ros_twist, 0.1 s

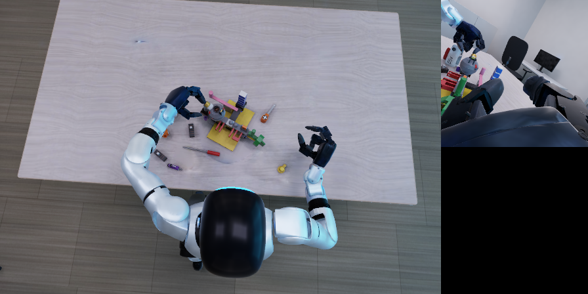R 280 -230 190, 63 77 13, 63 -60 50, 23, tips -17 74 127, -16 105 125, -51 51 53. L 374 107 128, -12 -74 -66, 97 -24 8, 34, tips 4 61 127, 4 103 133, 43 43 56. Camera 31 27 996, 23 1 -97, 3 -100 0

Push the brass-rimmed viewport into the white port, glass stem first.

right_twist: {linear: {x: 0.000, y: 0.000, z: 0.000}, angular: {x: 0.00, y: 0.00, z: 0.00}}
right_gripper: {position: 0.027}
right_thumb: {thumb_x: 0.000, thumb_y: 0.000, thumb_z: 0.000}
right_index: {index_x: 0.000, index_y: 0.000, index_z: 0.000}
right_middle: {middle_x: 0.000, middle_y: 0.000, middle_z: 0.000}
left_twist: {linear: {x: -0.003, y: -0.001, z: -0.001}, angular: {x: 0.00, y: 0.00, z: 0.00}}
left_gripper: {position: 0.040}
left_thumb: {thumb_x: 0.000, thumb_y: 0.000, thumb_z: 0.000}
left_index: {index_x: 0.000, index_y: 0.000, index_z: 0.000}
left_middle: {middle_x: 0.000, middle_y: 0.000, middle_z: 0.000}
